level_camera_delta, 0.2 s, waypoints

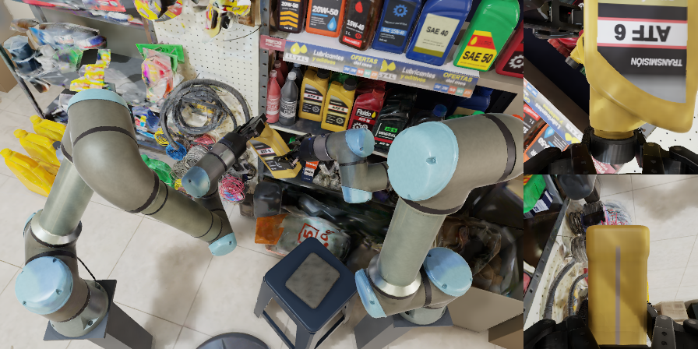R 64 892 729, -64 65 41, -52 2 -85, 55. L -12 791 782, 54 6 84, -66 65 38, 44. Camera 1635, 0 81 59, 100 0 0

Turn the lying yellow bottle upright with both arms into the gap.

R492509504510501518460 L508493496511501520460
